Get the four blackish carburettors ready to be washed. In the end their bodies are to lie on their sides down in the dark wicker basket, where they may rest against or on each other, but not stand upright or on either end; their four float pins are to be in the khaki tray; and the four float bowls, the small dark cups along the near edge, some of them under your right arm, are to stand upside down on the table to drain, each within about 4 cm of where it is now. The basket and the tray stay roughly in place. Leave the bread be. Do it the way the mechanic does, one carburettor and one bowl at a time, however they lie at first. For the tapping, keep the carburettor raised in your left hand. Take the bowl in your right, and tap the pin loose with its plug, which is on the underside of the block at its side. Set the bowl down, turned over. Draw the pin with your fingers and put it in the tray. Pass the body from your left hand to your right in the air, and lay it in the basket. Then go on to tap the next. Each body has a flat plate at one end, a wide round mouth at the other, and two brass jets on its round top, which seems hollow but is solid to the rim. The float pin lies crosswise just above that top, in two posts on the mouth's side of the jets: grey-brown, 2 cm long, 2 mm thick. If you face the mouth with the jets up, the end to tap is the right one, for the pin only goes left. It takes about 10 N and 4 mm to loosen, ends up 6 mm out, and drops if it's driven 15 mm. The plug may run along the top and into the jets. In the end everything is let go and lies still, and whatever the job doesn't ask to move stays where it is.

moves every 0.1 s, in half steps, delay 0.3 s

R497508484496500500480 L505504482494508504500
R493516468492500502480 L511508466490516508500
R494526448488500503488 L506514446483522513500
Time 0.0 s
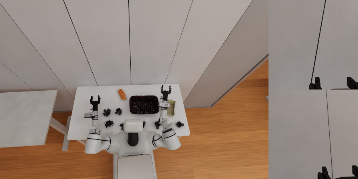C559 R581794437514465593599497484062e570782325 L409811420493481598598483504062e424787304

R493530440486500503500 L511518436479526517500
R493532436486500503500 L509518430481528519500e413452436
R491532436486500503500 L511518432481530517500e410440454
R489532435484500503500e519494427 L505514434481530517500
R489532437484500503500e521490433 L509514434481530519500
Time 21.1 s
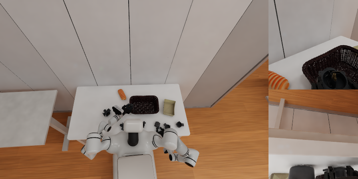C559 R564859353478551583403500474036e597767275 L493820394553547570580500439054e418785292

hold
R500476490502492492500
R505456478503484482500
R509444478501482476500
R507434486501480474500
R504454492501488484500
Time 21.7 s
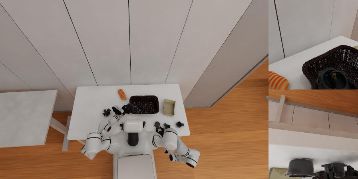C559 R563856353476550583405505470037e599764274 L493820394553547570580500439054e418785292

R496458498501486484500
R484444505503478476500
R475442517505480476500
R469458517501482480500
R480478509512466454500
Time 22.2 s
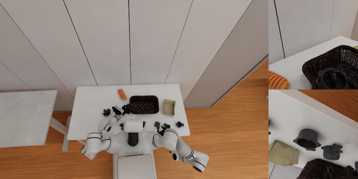C559 R563842351473554580415525454037e604751267 L493820394553547570580500439054e418785292

R496492502527448427500
R500502496529444421500
R502502498528444419500 Le506502492
R502502498528444419500 Le506502492
R500500500529444421500
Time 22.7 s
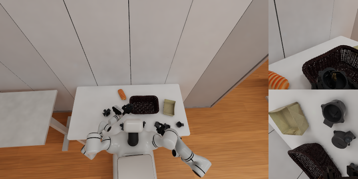C559 R559834354471555578456565438037e601747261 L493820394553547570580500439054e418785292

R500500500530442419500 L498500502506502506490
R502504498530444419500 L498500504513506513490
R486496509526464451474 L500500504519510517490
R473490517521484483474 L496502504521512519490
R459484528527486489484 L496502506521514521490
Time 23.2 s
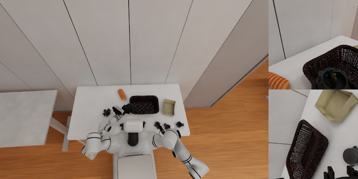C559 R559834354471555578548579462037e596748256 L493820395553546571579504438054e418785292

R450480534530482489500e489540518 L496500508523514523490
R446478538531482487500e491542522 L498498508523512523490e502500496
R446478540529484487500 L498500506521512523490e506502492
R442478537527484485500 L498498506521510519490
R442478537525484483500 L498496508521510519490
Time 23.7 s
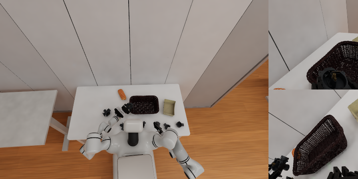C559 R550831359466542584570571493012e591756257 L492820396553542574568531433054e416784292

R442476539523484481500 L498500506521512523490
R444478540519484479500 L498500508523512525490
R444476540513484477500 L498500508523510523490e512504491
R442474541511484476500 L498500506523510523490e515506489
R442474541507484474500 L498498506517506515490
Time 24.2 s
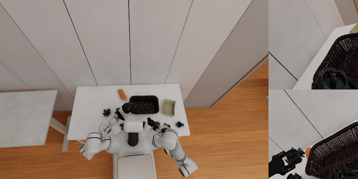C559 R535826369458530586580557519012e586765261 L492820398553538576552556435054e415784292

R444478540501484470500 L498498506515506513490
R442474537497482470500 L500500502508504508490
R442474535495482470500
R446476536493480468500 Le514504491
R448476534491480468500 Le515506489
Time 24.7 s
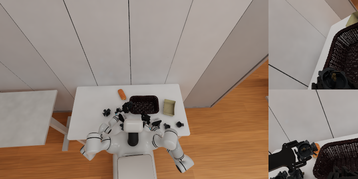C559 R521821378454537581587534534012e584772269 L492820399554534578537573443054e417785291

R448474534491480470500e482544625 L500496502
R449476530491482474500e472534631
R465482516495488486500
R471488515497490488500
R477498517495490486500
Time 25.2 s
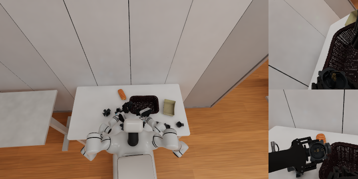C559 R509817387455557569587512547012e584782293 L492820399553534577536574443054e418785291

R473494519496490490500e490492584
R483498513496494492500e499488568
R489504512498496494500
R491508512
R494510510
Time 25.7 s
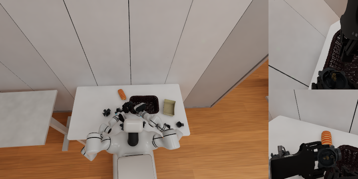C559 R502815391456565562584505554012e580783314 L492820399553534577536574443054e418785290

R492506510500498498500e503492524 Le508502494
R492506510e505488530 Le508502494
R494504510
R498504504
hold
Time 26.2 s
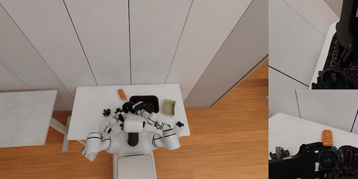C559 R500817393457567561583504555012e579782320 L492820399553534577535574443054e419785290

hold
hold
hold
hold
R496506506
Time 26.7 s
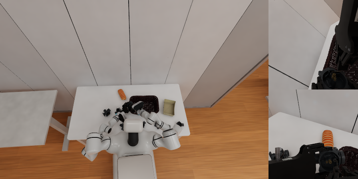C559 R499818394457567561583503556012e579781322 L492820399553534577536574443054e419786290

R494510510
R492506508
R492506508
R492506510e501490522
R494508510e503488524
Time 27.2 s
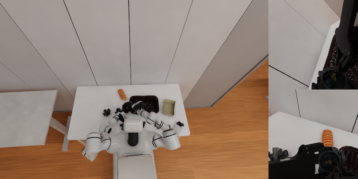C559 R499819395457567561583503555012e579781322 L492820399553534577536574443054e419786290

R496504508
R496504504
R494504506
R496502504500500498489
R500500502500500498489e500496510
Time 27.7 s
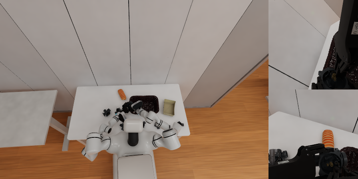C559 R497821397457567561583503555012e579780325 L492820399553534577536574443054e419786290

hold
hold
hold
hold
hold
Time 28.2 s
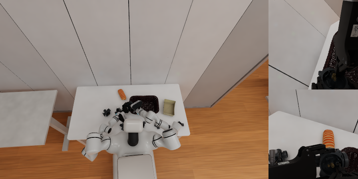C559 R497821397457567560583503556001e579779326 L492820399553534578536574443054e419786290

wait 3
R504504496
R506508492
R515514485
R525518477498502500500
R549518482494508500500 L484494491
R564512491494510500500 L473490479
R542506496496506500500 L481494481
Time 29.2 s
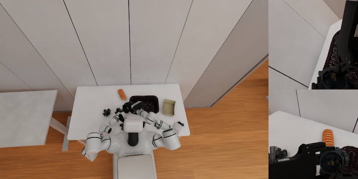C559 R499823396458567561583502555001e581779324 L492819399554534577536574443054e419785289

R542504500496508500500 L483494483500504504490
R556500502496510500500 L483488481502506506490
R568502505494512498500 L479486481502506508490
R566504505494512500500 L485490485501512512490
R566502505494512500500 L488492491503516516490
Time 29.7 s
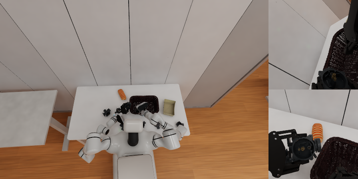C559 R512824395463569562587503549001e588777319 L488816395554534577534575443054e414783287

R566504503494512500500 L490490496505518518490
R564502505496512500500 L492488496507518516490
R568502505496514500500 L492490496507520518490
R564502505496512500500 L492490498507520518490
R562502503496512500500 L492488498507520518490
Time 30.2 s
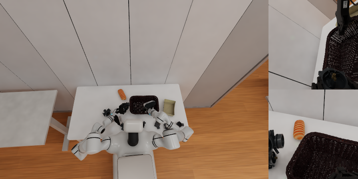C559 R530825397471573562592503538001e597772315 L484813393559538572518580443054e402776292

R568504505496512498500 L492488498507520516490
R566506505496512498500 L492486500507520516490
R566506505496512500500 L490488502509520516490
R568504505496514500500 L488490501509520516490
R568504505496514498500 L486490501507518516490
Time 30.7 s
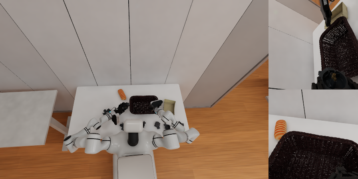C559 R548825400480575563596503527001e604767311 L483810392565542563497584446054e391764304

R566506505496512500500 L486488503509520516490
R570508505496512500500 L488488503511522517490
R566508505496512498500 L486488505511520515490
R560516507496512500500 L486484505511522515490
R562524509498512500500 L484482505513526517490
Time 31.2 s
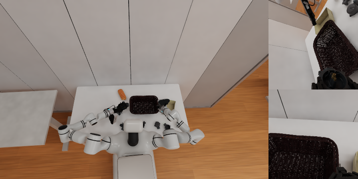C559 R565825402488577563599502516001e609762308 L482807391570547554477586455054e385746317

R544520502498510500500 L488484509511518513490
R534528503498508500500 L488484509513520513490
R538540510498508502500 L488484503515528515490
R548550508498510500500 L484478509519532517490
R544548508498510500500 L486476507517532517490
